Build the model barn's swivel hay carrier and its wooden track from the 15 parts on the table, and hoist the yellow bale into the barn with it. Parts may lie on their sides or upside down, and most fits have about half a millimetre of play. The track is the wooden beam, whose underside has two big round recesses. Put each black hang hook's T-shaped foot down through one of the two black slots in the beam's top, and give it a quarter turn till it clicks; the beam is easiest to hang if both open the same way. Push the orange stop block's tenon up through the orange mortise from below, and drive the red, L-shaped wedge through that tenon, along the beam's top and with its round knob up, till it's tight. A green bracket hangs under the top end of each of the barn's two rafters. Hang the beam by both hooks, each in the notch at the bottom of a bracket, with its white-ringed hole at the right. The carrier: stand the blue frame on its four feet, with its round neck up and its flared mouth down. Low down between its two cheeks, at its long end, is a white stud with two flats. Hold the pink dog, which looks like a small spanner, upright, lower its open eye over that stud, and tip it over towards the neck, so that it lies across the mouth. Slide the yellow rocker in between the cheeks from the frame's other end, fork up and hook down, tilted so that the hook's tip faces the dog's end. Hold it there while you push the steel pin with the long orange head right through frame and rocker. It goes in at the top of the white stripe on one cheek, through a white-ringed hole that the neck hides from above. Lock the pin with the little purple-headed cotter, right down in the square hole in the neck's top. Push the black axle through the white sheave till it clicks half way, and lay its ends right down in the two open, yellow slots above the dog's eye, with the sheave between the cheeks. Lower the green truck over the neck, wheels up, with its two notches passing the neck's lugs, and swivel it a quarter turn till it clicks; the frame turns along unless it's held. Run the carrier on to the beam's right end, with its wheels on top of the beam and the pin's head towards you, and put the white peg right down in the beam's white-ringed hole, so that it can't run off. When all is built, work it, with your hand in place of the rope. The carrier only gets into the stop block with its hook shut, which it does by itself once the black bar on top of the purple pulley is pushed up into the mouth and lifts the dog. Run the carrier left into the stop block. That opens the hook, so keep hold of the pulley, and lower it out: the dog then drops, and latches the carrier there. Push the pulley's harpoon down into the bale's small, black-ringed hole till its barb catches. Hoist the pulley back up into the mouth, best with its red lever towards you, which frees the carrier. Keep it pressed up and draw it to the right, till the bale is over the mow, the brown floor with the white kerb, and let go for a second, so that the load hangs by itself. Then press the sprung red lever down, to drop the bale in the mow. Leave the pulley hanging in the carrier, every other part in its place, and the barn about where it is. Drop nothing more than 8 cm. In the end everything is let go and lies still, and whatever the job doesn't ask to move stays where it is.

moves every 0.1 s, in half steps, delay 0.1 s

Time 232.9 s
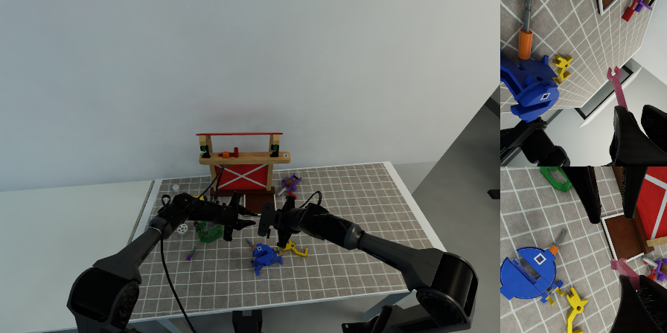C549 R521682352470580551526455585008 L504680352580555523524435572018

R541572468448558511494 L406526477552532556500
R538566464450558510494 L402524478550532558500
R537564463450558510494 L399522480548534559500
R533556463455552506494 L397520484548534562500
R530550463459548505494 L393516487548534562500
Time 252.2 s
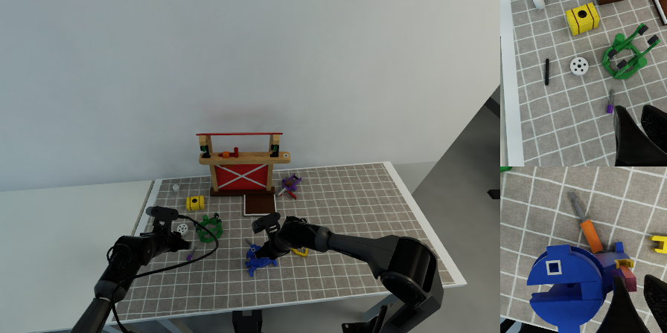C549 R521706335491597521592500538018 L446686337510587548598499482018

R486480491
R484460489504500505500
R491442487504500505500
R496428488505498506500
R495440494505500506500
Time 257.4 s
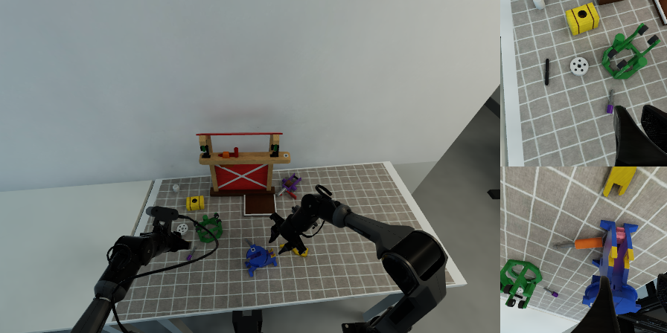C549 R521701335460590483555509417039 L446686337510587548598499482018

R479544495475534506500
R485538496484522505500
R495526496490512503500
R500516497494506499500
R502514496
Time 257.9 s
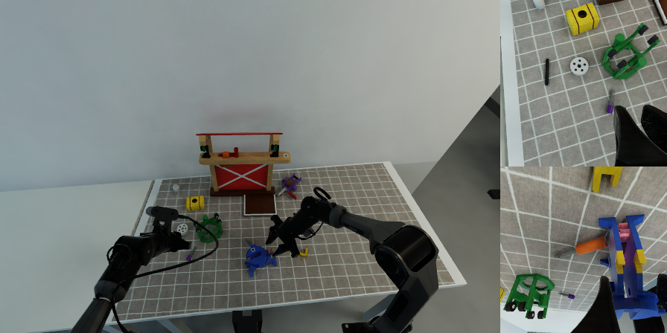C549 R517705335453586481540501408039 L446686337510587548598499482018

R505514496
R505514496496502498500
R505514496496502498500
R505514496495502496500
R505514496495502496500
R505514496496502498500
R505512496
R505514496
R505514496
R505512496
R505512496
R505512496
R505512496
R505512496
R505512496
R503508498
R502504499
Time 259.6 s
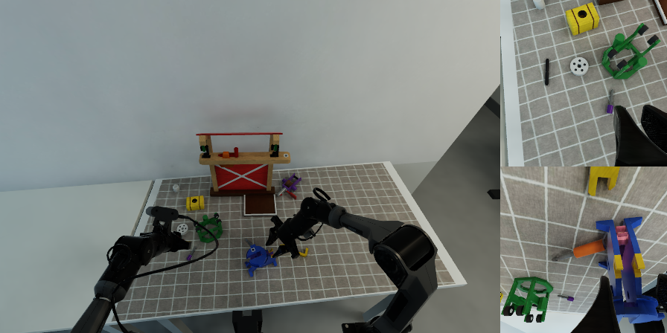C549 R518706335454586480540499408039 L446686337510587548598499482018

hold
hold
R492518496
R485530493
R484536492
R484528492
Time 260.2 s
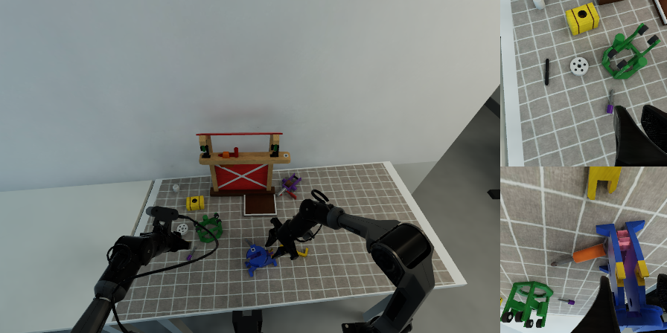C549 R517709335454586480538499408039 L446686337510587548598499482018

R487524492
R488520494500500500500
R488518494
R488516494
R490516493
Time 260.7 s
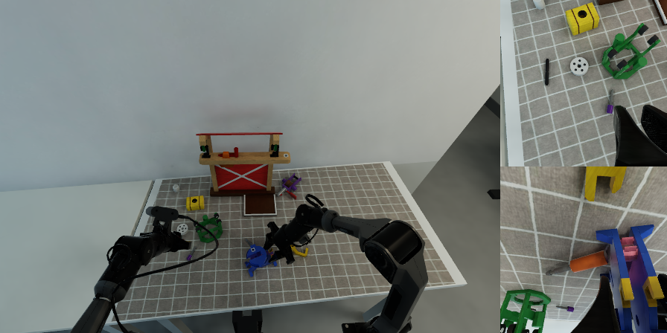C549 R515713334454586480538499407039 L446686337510587548598499482018

R490516493
R491514494
R494510495
R496506495
R498502497500500500461
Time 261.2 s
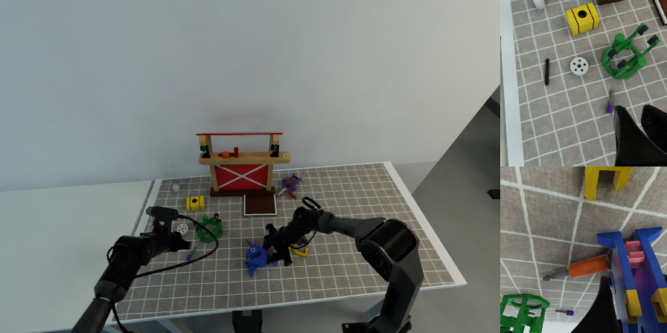C549 R513716333453586480538499407039 L446686337510587548598499482018

R498502497500500500461
R498502497500498500476
R498500497500498500477
R499500496500498500477
R498502497500498500477
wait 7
R499474498
R499448498
R493428500
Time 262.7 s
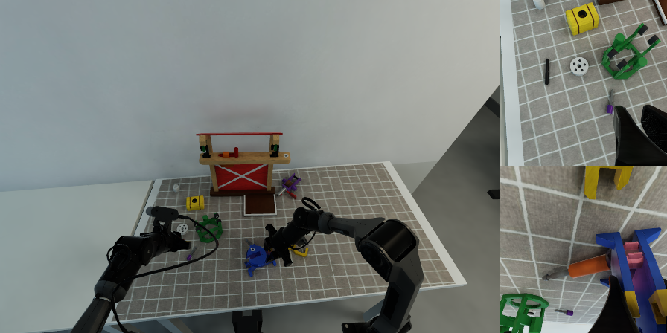C549 R513716333454586480538499408025 L446686337510587548598499482018

R488408507503504500490
R459420515504510502490
R436438517504514502490
R433456517503514500490
R438478514501512502490
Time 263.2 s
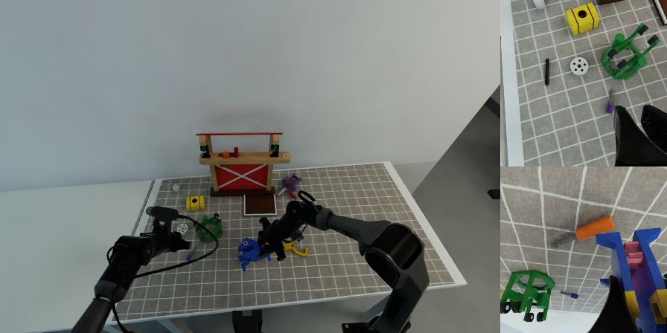C549 R506705334454587482535499406025 L446686337510587548598499482018

R450492512501512502490
R454496512501510502490
R459494515504510502490
R470488517505508504490
R480490517505506504490
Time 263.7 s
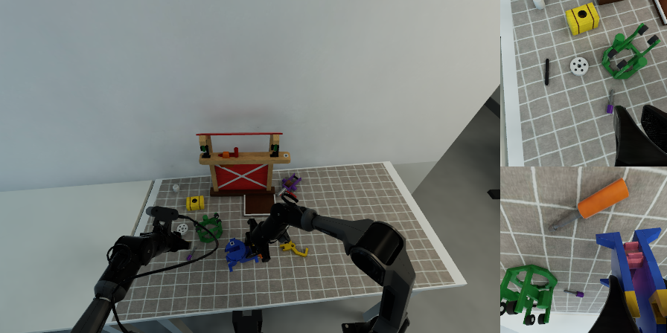C549 R497707333455587482531496405025 L446686337510587548598499482018

R485492516504506505490
R485494513504504505490
R483494515504504505490
R482494513505504506490
R481492511505504506490
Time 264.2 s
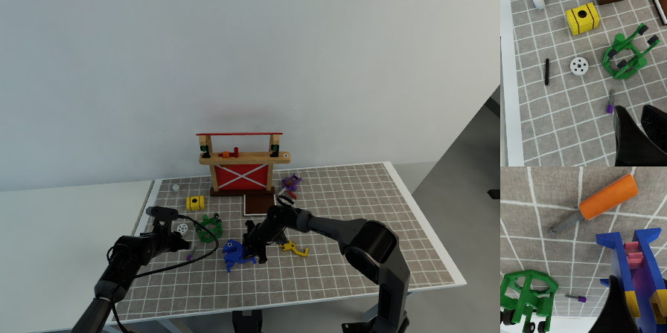C549 R495710333455588482530496405025 L446686337510587548598499482018

R484488512505504506490
R488484511504504505490
R491482512504504505490
R492480513504504505490
R492480513504504505490
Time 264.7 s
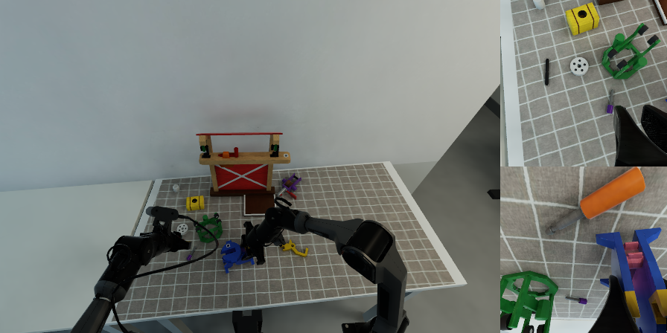C549 R494712333455588483530497405025 L446686337510587548598499482018

R494480512504504505490
R494480512504504505490
R494480512504504505490
R494480512504504505490
R494480512504504505490
R494480512502504506490
R494482509502502506490
R496484508
R498484507
R498486507
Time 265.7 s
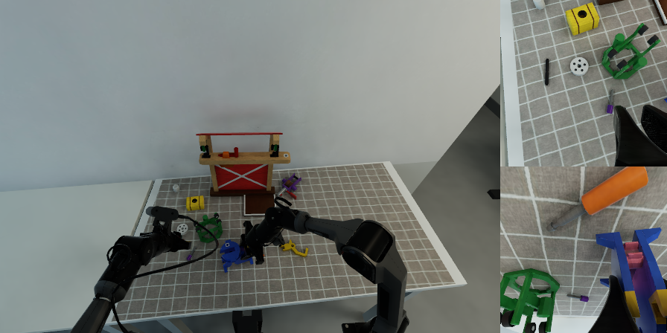C549 R493711333454587483529497404025 L446686337510587548598499482018

R498486507
R498488507
R499486508
R499488508
R499488508
R498488507
R498488507
R498488507
R498488507
R499488508
R499488506
R501492504
R500494503
R500496503
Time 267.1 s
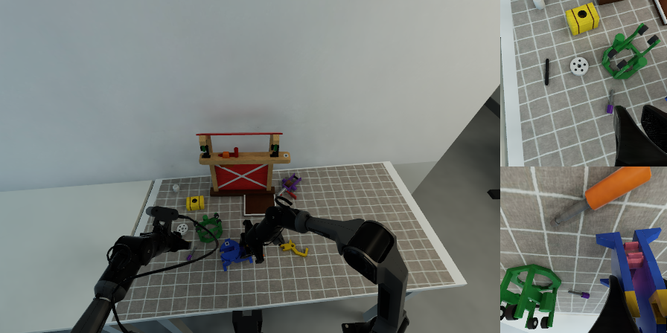C549 R492710334453587484529498404025 L446686337510587548598499482018

R500496503
R501502504
R502508506
R502514506500502500490
R504520505
R504526502
R507532500
R508530497
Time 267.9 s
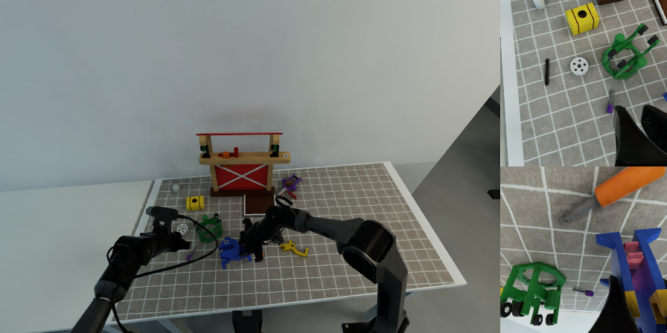C549 R492710335451586486528500404025 L446686337510587548598499482018

R509530496
R508532497
R508532497
R509534496
R508534494
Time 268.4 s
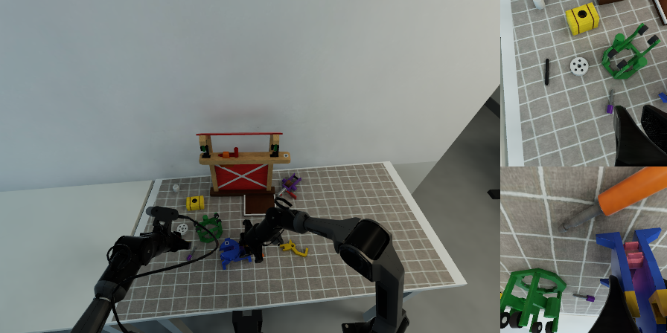C549 R492713336451586486528500404025 L446686337510587548598499482018

R508530494
R508526494
R508520494
R510518493
R510518493
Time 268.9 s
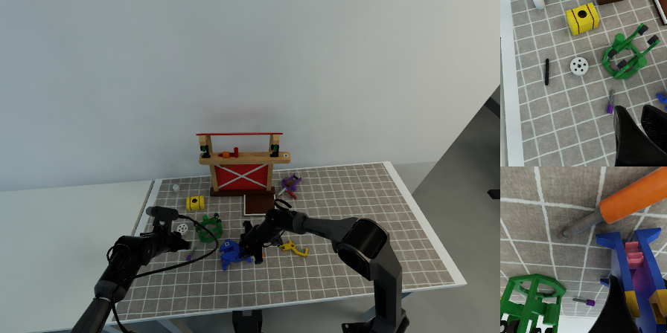C549 R492715336451586486528500404025 L446686337510587548598499482018

R510518493
R508516494
R508516494
R506514495
R506512495
R506512495
R506510495
R506510495
R506510495
R506510495
R506510495
R506510495
R505510496
R505510496
R506510495
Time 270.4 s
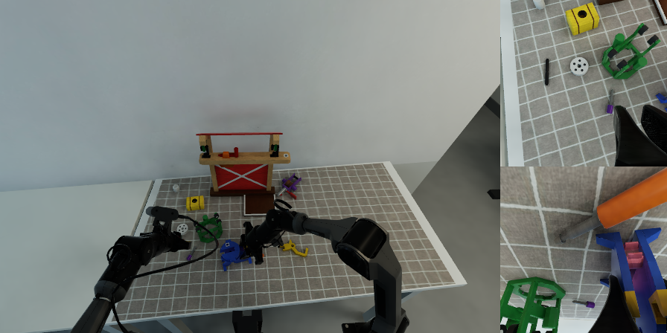C549 R492716336451586485528499404025 L446686337510587548598499482018

R505510496
R505510496
R505510496
R505510496
R505508496
R505508496
R505510496
R506512495
R506512495500500497514
R506512495500500497514
R506512495500500497511
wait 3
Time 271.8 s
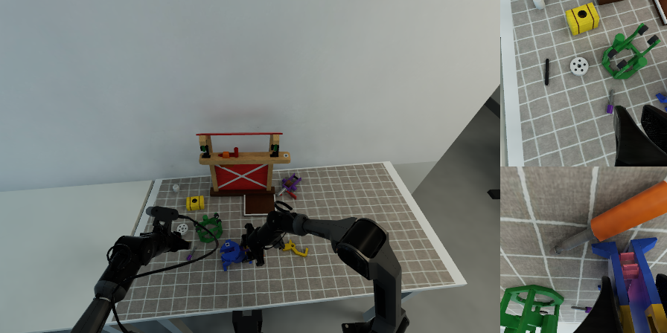C549 R493718335452586485527498404037 L446686337510587548598499482018

R507480502
R516464505
R522452506
R523446508
R515462504
R506476501
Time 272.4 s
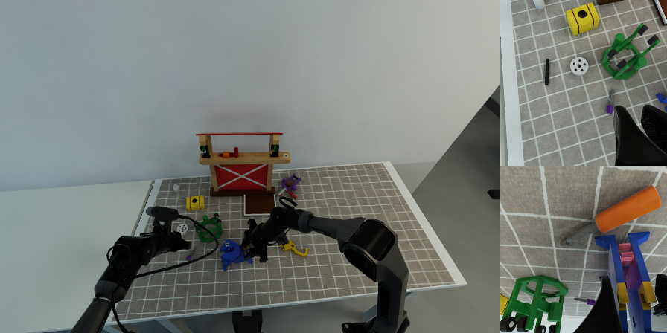C549 R496713337452586486527499404037 L446686337510587548598499482018

R501482502
R498484501
R498484501
R497482502
R497482502
R497482502
R497484502
R497482502
R497486502
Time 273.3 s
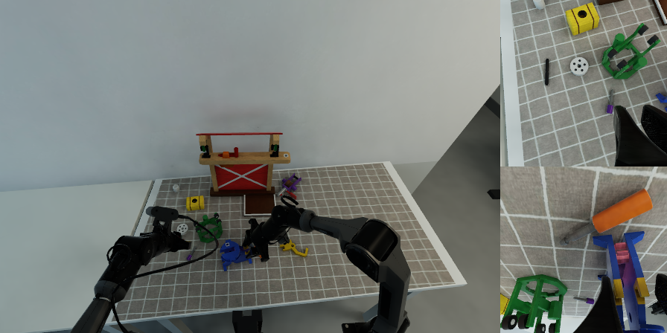C549 R497712336452587485527499404037 L446686337510587548598499482018

R498488501
R498488501
R498490501
R498490501
R498490501
R498490501
R498490501
R498490501
R498494501
hold
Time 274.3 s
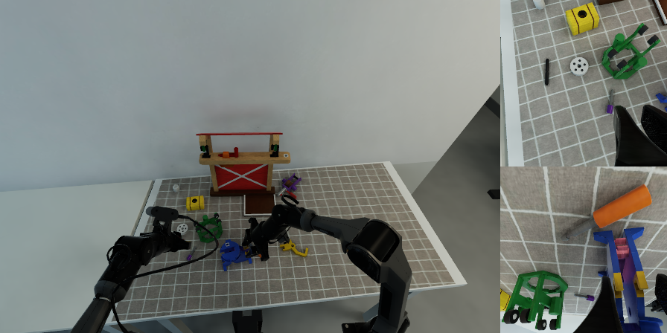C549 R496710336452586486527499404037 L446686337510587548598499482018

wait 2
R523494508509486496500
R548492512518472491500
R579484519529456486500
R598482522534446482500
R615486517535440477495
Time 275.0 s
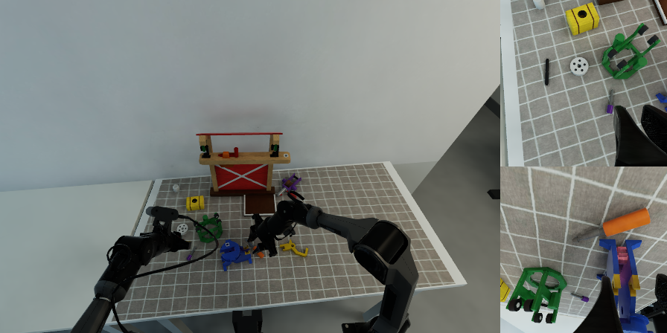C549 R504707339457589489541508409037 L446686337510587548598499482018

R624488513533438473495
R630492508529436469494
R632496507527436465500
R632506504523438463495
R631512503520440463500
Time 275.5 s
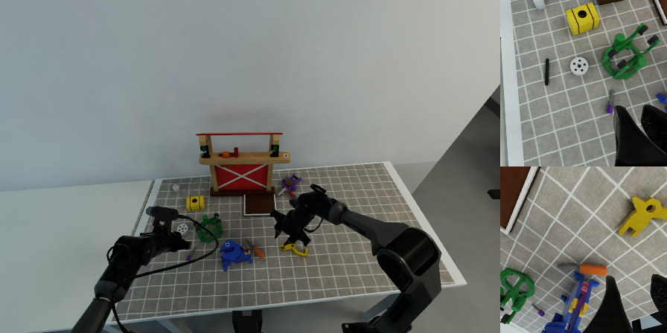C549 R529703344477597495576515436029 L446686337510587548598499482018

R617528501515446467500
R602540500510450470500
R570554498506464478500
R544562500504476485500
R521546502502486493500
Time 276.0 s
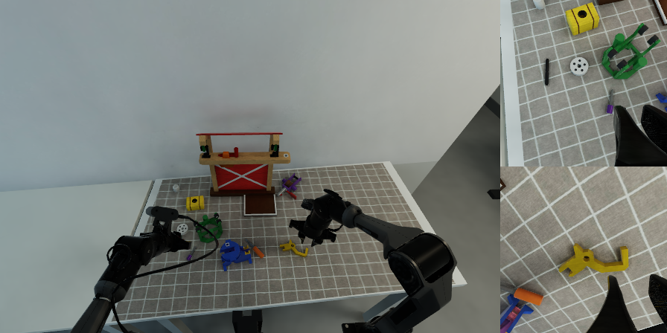C549 R550709344497600499593502464026 L446686337510587548598499482018

R508532501500492497500
R504518499
R502514499
R503516498
R502514496
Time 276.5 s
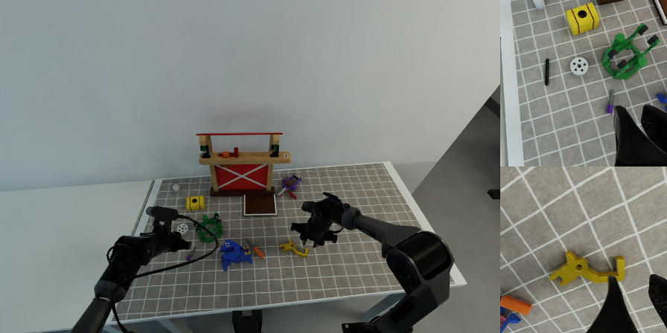C549 R552712344499600501595501468026 L446686337510587548598499482018

R502514496
R502514496
R502514496
R502514496
R502512499
R502508499
R500504500
hold
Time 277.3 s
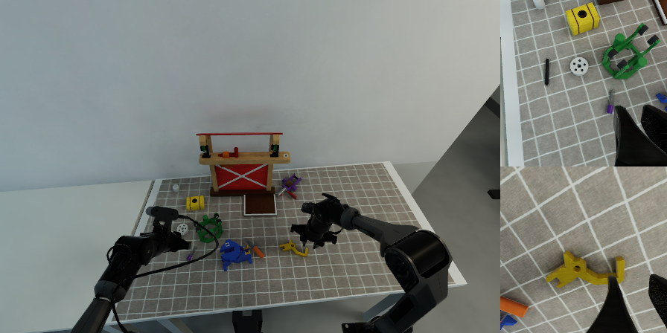C549 R552713344499600500595501469026 L446686337510587548598499482018

hold
R500520500
R500534500
R499542498
R497532500
R498526501
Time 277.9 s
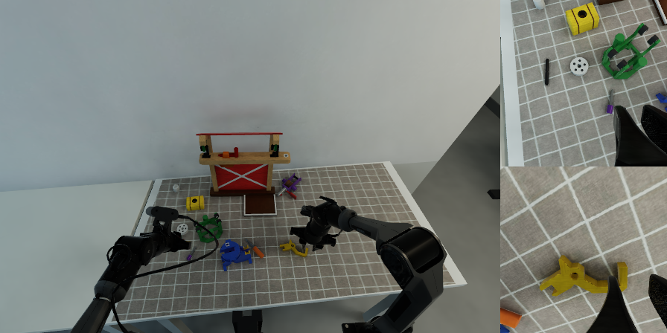C549 R552718344499600499595501469026 L446686337510587548598499482018

R498522501
R498520501
R497520500500502500500
R498518501
R500518500
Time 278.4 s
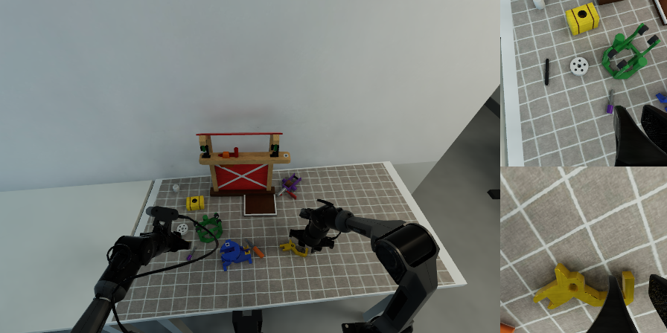C549 R552722344499600500595501469026 L446686337510587548598499482018

R500516500
R499510498
R499506498
R500502500500500500474
R502502499498502501474
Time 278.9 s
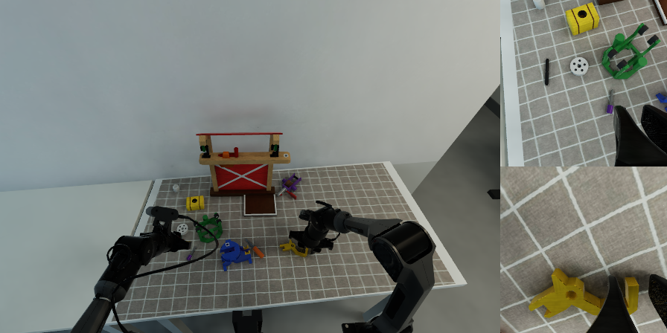C549 R552725344499600500595501469019 L446686337510587548598499482018

R502502499498502501488
R499502498500502500493
R499502498500502500493
R499502498498502501493
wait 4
R499474498 L519486486502498486500
R497446500 L540474473503496470500
R481416501504502505494 L564454458504494452500
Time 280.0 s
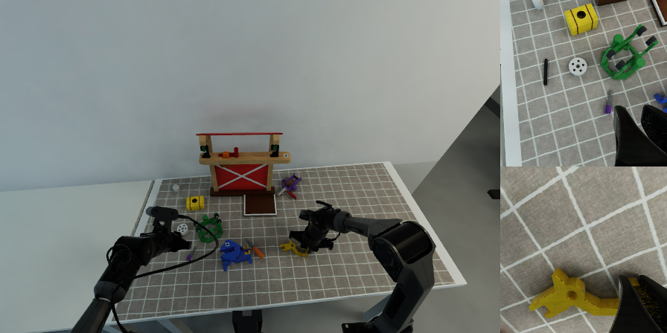C549 R552724344499600499595501469008 L448685337513586549598496482018

R465394506508502511493 L580440446506494441500
R424386509516504525494 L593428444509498434507
R393384507519504536494 L600420444512502432507
R368386503520506547494 L603416454516508434507
R358390500519506553494 L601416462515510437500
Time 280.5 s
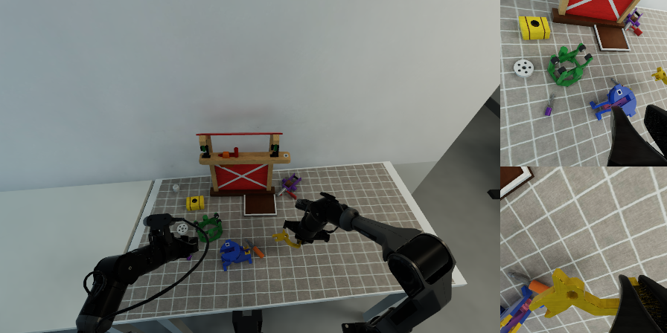C549 R541707345488599506594514469008 L464671328544571555589457484024

R353390496519508556494 L591434485512508446500
R352388495518510559494 L582450504507506452500
R356384490517510560494 L561474519505502469500
R361380486514512562494 L545492524503500480500
R377384484511512559494 L526504518501498492500
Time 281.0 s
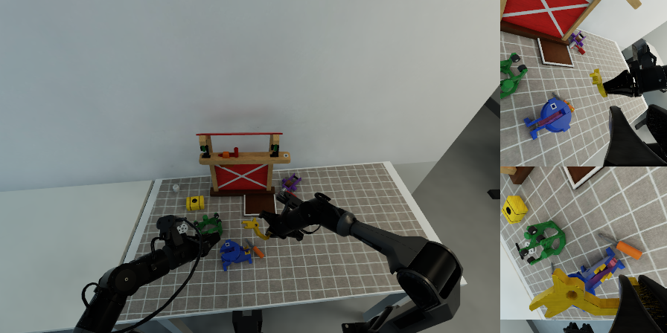C549 R513690343456588516582547467008 L480659327566548558570433476027

R390386482509512556494 L513506510
R413396483507510547494 L505504504
R429404485505508541494 L501504502
R456428490503506528494 L501506502
R475446496503504518494 L501506502
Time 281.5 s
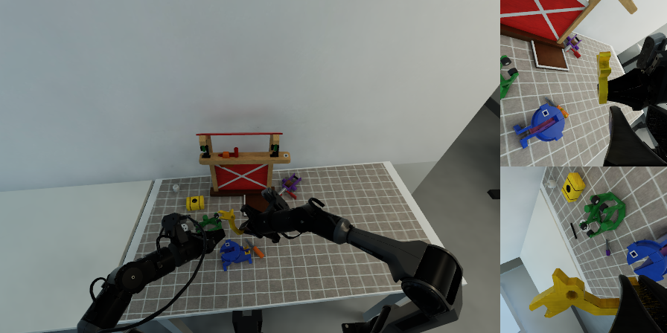C549 R494676339434572522563569464008 L483659328567545559568431476027

R487458499504502512494 L501506502
R493462500504502509494 L501506502
R493464500504502509494 L501506502
R493464500504502509494 L501506502
R493464500504500509494 L500506500
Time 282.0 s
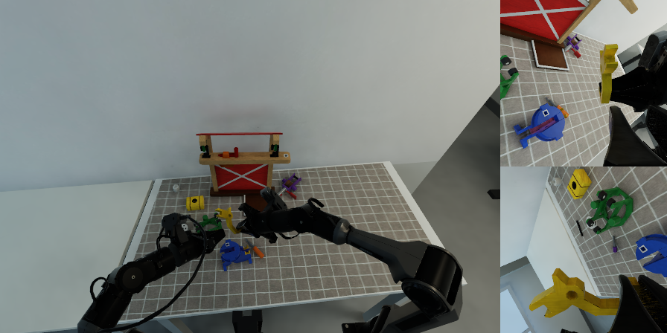C549 R493675339433571522561570463008 L483659328567546559568431476027

R493464500506500508494 L500506500
R493464500507500510494 L500506500
R493464500506500508494 L501504502
R493464500506500508494 L501504502
R493466500506500508494 L501504502
R493466500506500508494
R493466500506500508494
R493466500506500508494
R493466500506500508494
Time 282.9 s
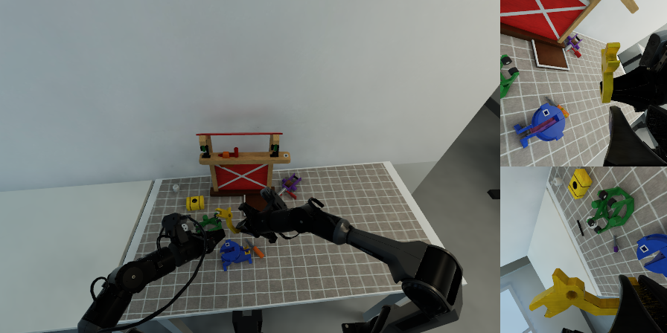C549 R492674339432570522561570463008 L483659329567546558568431476027

R496470501505500506494
R496480501504500505494
R497490500
R499496498
R499496498
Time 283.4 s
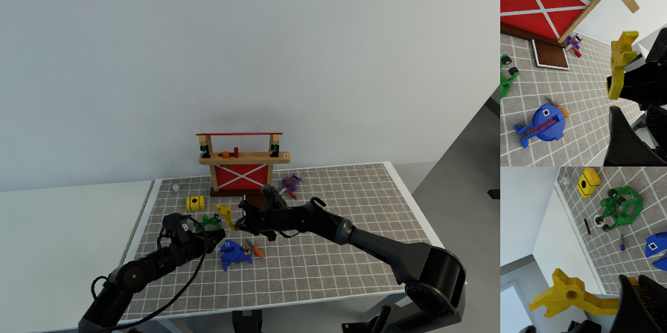C549 R492671339430568524559573465008 L483659329567546558568431476027

R500496500
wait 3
L510510510
L520516520
L523520525
L517512520
L515508517
L514506512
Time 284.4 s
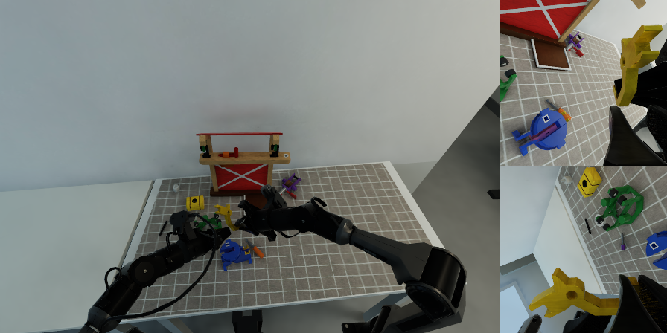C549 R492670339430567524558573465008 L486663332567547558569432476027

L514508512
L514506512
L509504508
L509502508502500496500
L510502510
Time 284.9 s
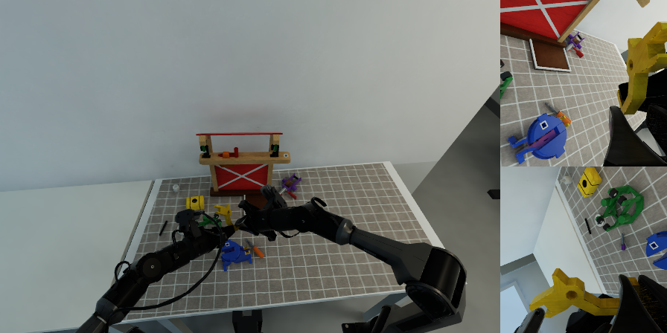C549 R492670339430567524558573465008 L488665335567547558569432476027

L512500509
L509498506
L504498502
L503496500499500498474
L502496499499500498474
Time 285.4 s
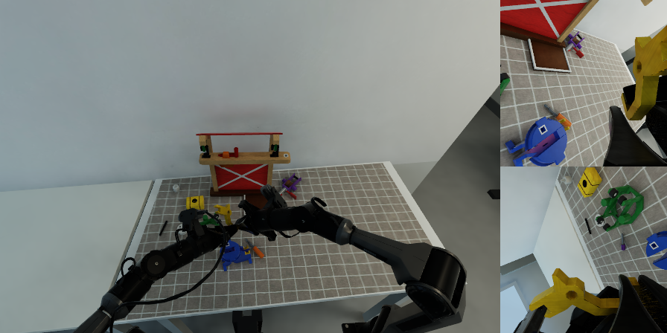C549 R492670339430567523559573465008 L490666336567547558569432475020

L498498501498498497487
L498500501499498498490
L498500501499498498490
L498500501499498498490
L497500502
L497500502
L497500502
L495500504
L495500504
L497500502
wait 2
L495500504
L495500504
L496500501
hold
R500500500500500500514
R497500500500500500510
R510494497500500500507
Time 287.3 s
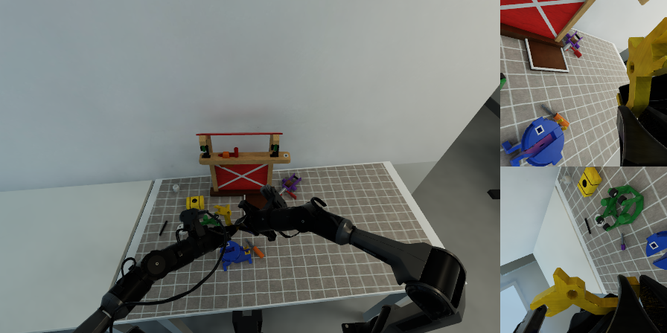C549 R491670339430567524558573465014 L491666336567546557568431475011

R522496496 L498496501
R530494493496500495500
R527504493497500492500
R529510486493498490500
R535504484496498491500
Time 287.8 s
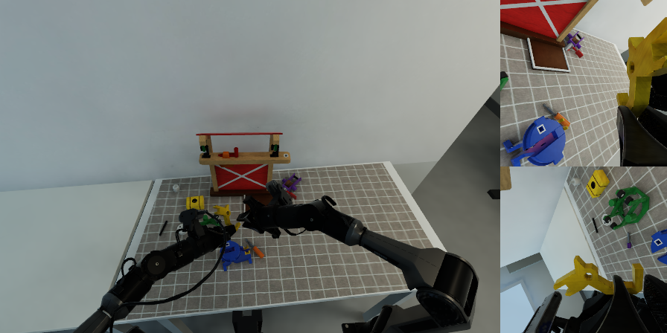C549 R494664339428565525556576466018 L490666336567547558568431476011

R529510486496498491500
R519520489496498491500
R510532493493498490500
R508534494493498490500
R506534495493498490500
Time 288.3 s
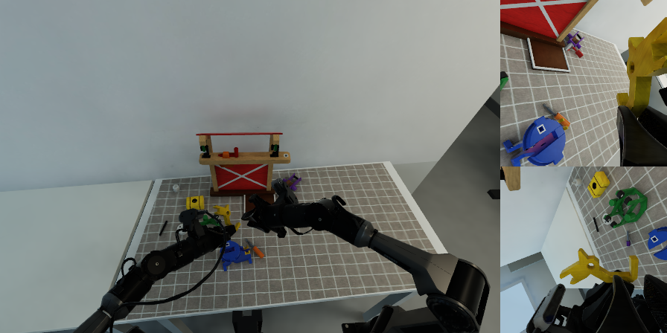C549 R497660338428564526555576466018 L490666336567547558568431476011

R506534495494498489500
R506532495494498489500
R506532495494498492500
R505532496494498492500
R505530496496498491500
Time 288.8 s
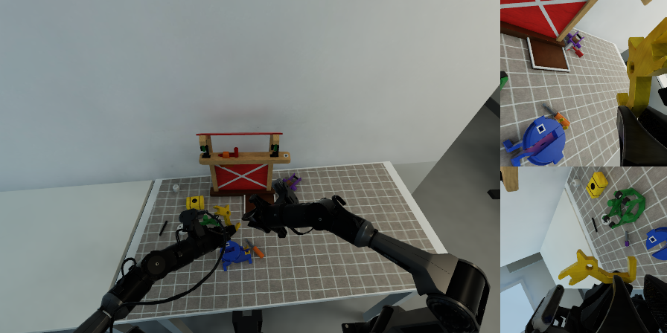C549 R498661338428565526556576466018 L490667336567547558568431476011

R504530495496498491500
R504530495494498492500
R504530495494498492500
R504530495494498492500
R504530495496498491500
R504530495496498491500
R504530495494498492500
R504530495494498492500
R504530495494498492500
R504530495496498491500
R504530495496498491500
R504530495496498491500
R504530495494498492500
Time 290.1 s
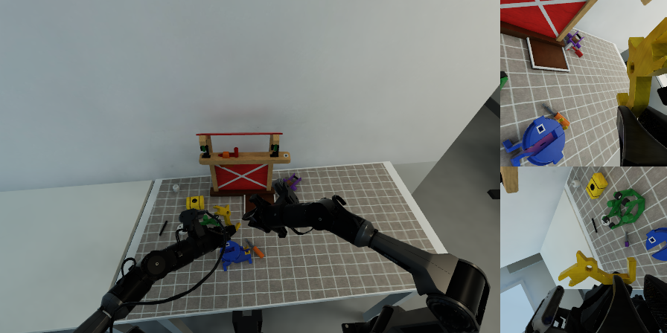C549 R498661338428565526556575465018 L490666336567547558568431476012

R504530495494498492500
R504530495494498492500
R504550489503486480500 L481516504500504517490
R507570485512476469500 L459534508501506534490
R511592482520462456500 L424556511499506556490
R516610478524454445500 L400574512494506569490
R523620478524448442505 L376580510489502576490
